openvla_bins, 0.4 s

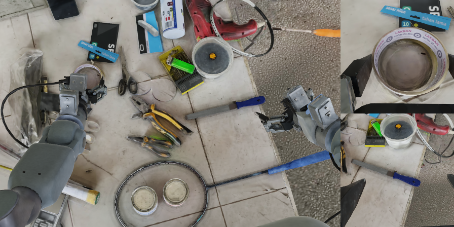R 252 -31 1300, -40 -33 85, 80 -58 16, 101. L -235 -103 1489, 6 -57 82, 100 8 -2, 84. Camera 1439, 0 -26 -97

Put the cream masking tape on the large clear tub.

128 128 128 128 128 128 254 177 112 94 128 133 145 108
